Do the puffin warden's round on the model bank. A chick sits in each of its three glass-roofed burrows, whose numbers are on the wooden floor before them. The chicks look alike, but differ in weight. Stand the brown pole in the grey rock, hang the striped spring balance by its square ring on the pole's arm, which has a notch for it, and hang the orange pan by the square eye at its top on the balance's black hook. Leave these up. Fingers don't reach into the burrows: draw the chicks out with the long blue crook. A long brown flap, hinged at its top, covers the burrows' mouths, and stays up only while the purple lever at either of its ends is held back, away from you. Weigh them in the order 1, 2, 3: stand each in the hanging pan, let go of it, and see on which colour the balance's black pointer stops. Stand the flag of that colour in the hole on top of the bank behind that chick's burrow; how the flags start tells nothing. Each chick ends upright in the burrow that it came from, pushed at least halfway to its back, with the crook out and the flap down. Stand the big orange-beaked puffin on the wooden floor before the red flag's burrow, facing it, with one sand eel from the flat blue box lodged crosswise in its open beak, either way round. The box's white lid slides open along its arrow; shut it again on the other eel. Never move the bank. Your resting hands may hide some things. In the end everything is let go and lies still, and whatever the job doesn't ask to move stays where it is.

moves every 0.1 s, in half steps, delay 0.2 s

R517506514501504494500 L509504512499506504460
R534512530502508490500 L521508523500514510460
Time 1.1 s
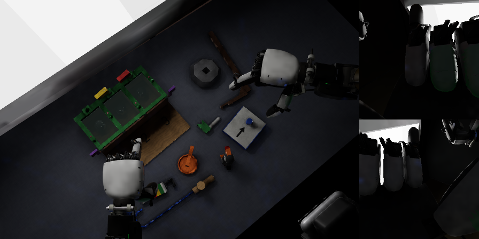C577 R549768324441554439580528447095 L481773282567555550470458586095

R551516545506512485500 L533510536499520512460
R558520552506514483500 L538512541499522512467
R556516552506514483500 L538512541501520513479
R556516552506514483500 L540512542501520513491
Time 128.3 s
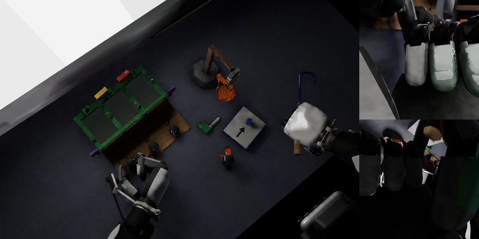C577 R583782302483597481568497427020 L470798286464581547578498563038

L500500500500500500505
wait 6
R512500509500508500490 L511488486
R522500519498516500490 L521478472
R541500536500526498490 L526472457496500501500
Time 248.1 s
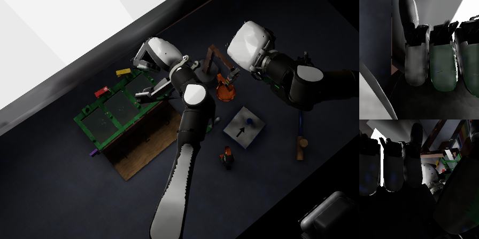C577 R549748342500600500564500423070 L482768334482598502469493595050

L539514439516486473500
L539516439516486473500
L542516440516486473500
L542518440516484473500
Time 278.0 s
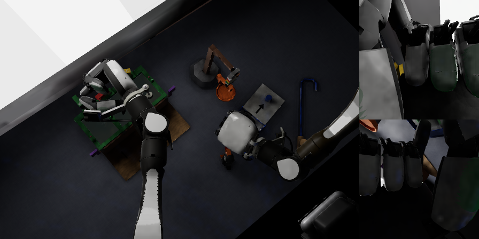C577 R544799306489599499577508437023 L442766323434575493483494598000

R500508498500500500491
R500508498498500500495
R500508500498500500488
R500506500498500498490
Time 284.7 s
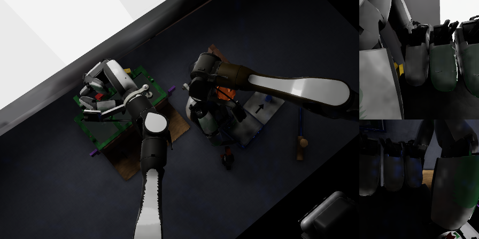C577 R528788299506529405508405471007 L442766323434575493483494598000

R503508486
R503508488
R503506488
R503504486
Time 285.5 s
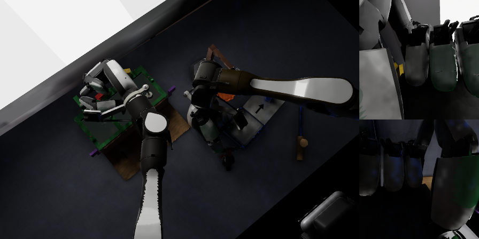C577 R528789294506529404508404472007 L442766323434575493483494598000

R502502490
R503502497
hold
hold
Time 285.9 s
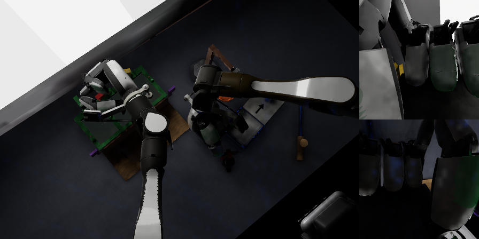C577 R529789292506529404509404472007 L442766323434575493483494598000

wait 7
R500500500500500502514
R498500500500500502512
R500500500500500500509
R500500500500500500505
hold
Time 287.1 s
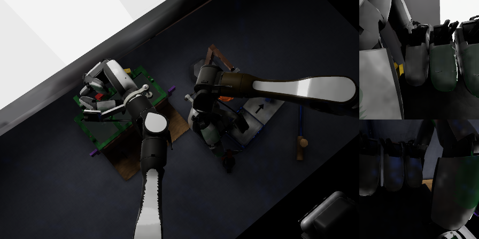C577 R529790292506529404509405472010 L442766323434575493483494598000

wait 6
R488496508
R476490515
R464486525
R453482528
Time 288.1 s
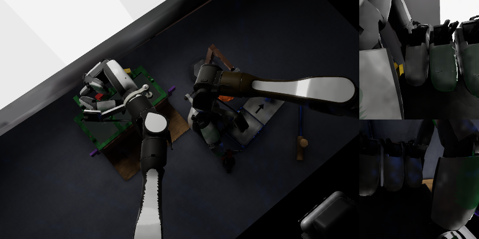C577 R528789294506529404509404472011 L442766323434575493483494598000

R463460508499506504500
R479436483497508505500
R496440481496500507500
R517448479498500508500
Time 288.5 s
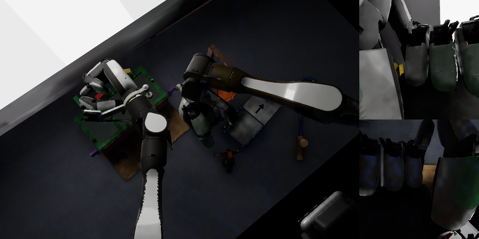C577 R521783295502528404510404472011 L442766323434575493483494598000

R529450470498504508500
R550456460495504505500 L518502502502504502528
R560466460495504505500 L538502505503510503528
R551480475 L538504505502510500524
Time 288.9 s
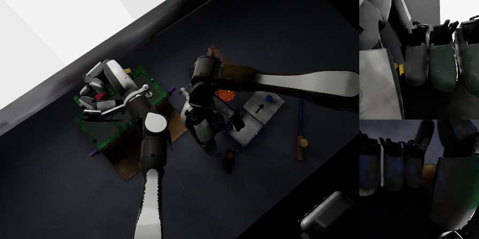C577 R525773288498525403513404475011 L442765323434575494483494598002

R558496480496504501500 L550508505502512500514
R564506480494510499500 L560508506503516503509
R577510477493510496500 L571510504502518502507
R576512501493510496500 L577514503500518498505
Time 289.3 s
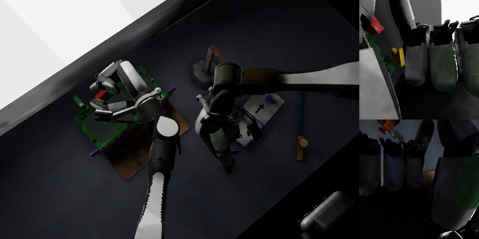C577 R534771282494522403513404477011 L452766325432574501491491599021

R570512524495514497500 L580514502501518496505
R567514538495518497500 L576514499501518496500
R548510532497512497500 L552510497498512498500
R541508538498512498500 L552508496497512495500
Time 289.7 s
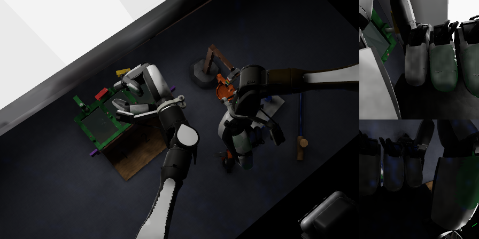C577 R548774284488518402509402481011 L467768326434575510504490599022

R538506548498514498500 L561504493496514491500
R546508560498518498500 L574504492496518489500
R536508549501514496500 L556502496497512493500
R531508552503514497500 L555498494495514493500
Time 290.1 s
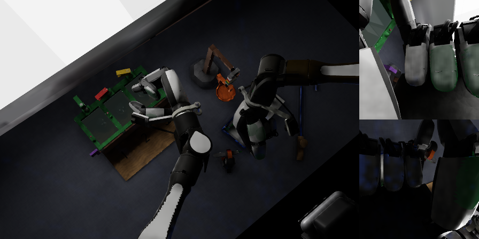C577 R555775291481516403506402483011 L478770324439578514512492599023

R530508556500514498500 L564496488492516488500
R534510565500516498500 L575494484493518486500
R527508553500514498500 L556494490496514489500
R524508555501514496500 L554500490494514490500
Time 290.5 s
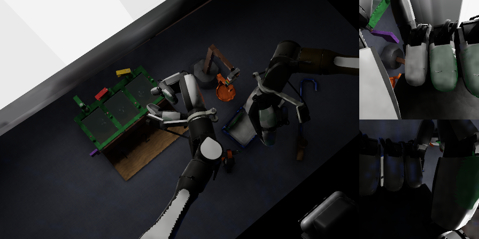C577 R562777300474517405503402482011 L490770322445582516521495598023

R526508557500514498500 L559504485492516490500
R532512567501516496500 L570506479492518488500
R523508550501512496500 L553504485495514493500
R523508550503512497500 L552510487493512494500
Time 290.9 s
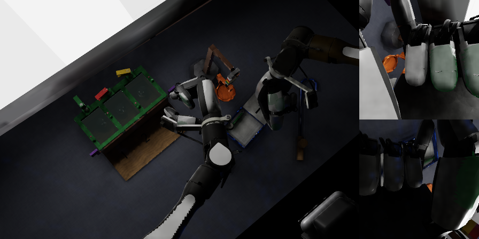C577 R566779310467517407501402482011 L501771320453586517530498595023

R524506555502514498500 L558518487492512492500
R529510562502516498500 L571524485492514490500
R523508550500512498500 L564518490494514492500
R527506553503514497500 L567522493494514492500
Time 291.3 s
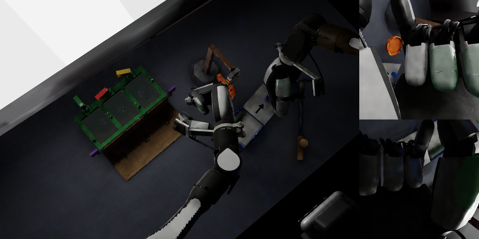C577 R571780320460518410498402481011 L510773317458589516537500593023

R530506558503514497500 L571524496494516492500
R536508566503516497500 L581528496494518492500
R524506549503512497500 L563522496495512493500
R524504549505514497500 L565520504495512493500
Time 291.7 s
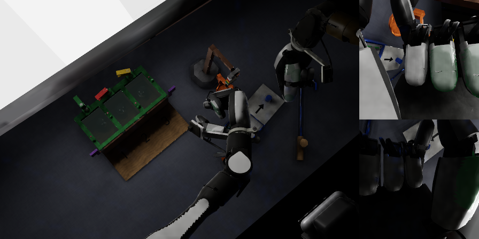C577 R577781331453520414495402479011 L522777316463592516545502589023

R529504554504514499500 L569522514495512493500
R538506566505518497500 L578524518496514491500
R528504547503512497500 L558516513497512493500
R524504540505512497500 L560512518499510496500
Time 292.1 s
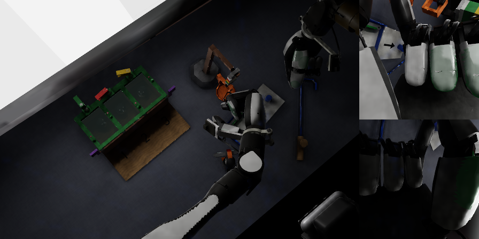C577 R582782341446523419492403478011 L533781318469594516551502586023

R522504540504512499500 L564512525499510496500
R529504545505514497500 L575512531499510494500
R525504536505510497500 L563508522499510494500
R520502529504508499500 L564506525499510494500
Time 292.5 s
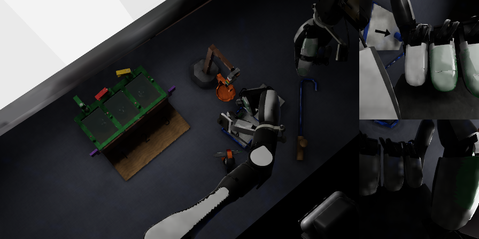C577 R587782349440526424489404476011 L543783322472595517556502583023

R513500524502508498500 L565506529499508494500
R514502522502506498500 L565506531499508496500
R509502514 L549502519500506498500
R503502505 L544504514501506496500
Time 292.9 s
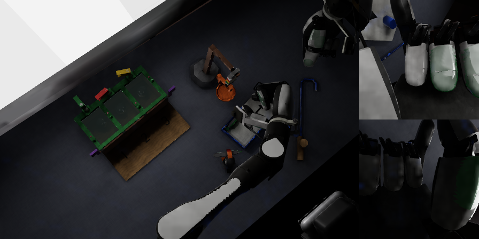C577 R591782354437529428487404473011 L553785326476596517560501580023

L538506515498506498500
L534506514
L526504510
L525502508500504498500
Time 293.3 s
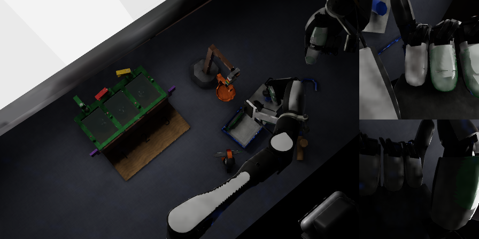C577 R592782355437529429486405473011 L559786329478596517562500578023

L521504507
L519504506
L518506504498502498500
L519506504
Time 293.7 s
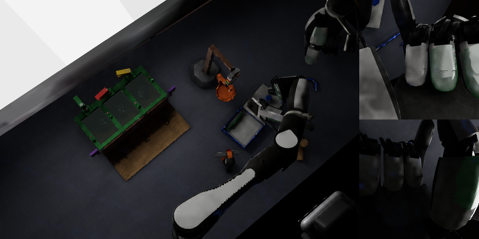C577 R592782355436529429486405473011 L562786330479596517563500578023

L518506504
L516504504
L512502501
L506502499
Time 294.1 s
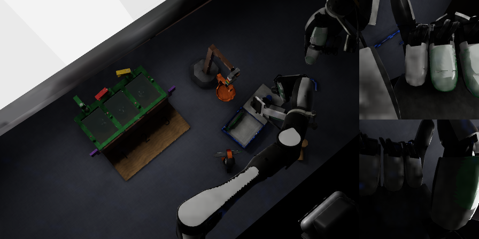C577 R592782355436529429486405473011 L565787331480596517563500577023

hold
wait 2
L500518500500504500500
L500532500
L498542498
